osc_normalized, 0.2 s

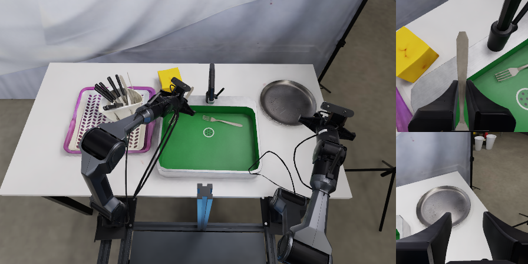R 240 -422 288, 77 -39 -50, -44 -90 1, 39. L 423 52 136, 60 -31 -74, -58 -80 -14, 10. Camera -170 3 974, 47 -1 -88, -2 -100 0

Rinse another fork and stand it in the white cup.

[0.000, 0.000, 0.000, 0.000, 0.000, 0.000, 0.19, 0.093, 0.089, 0.083, -0.174, -0.058, 0.140, 1.00]
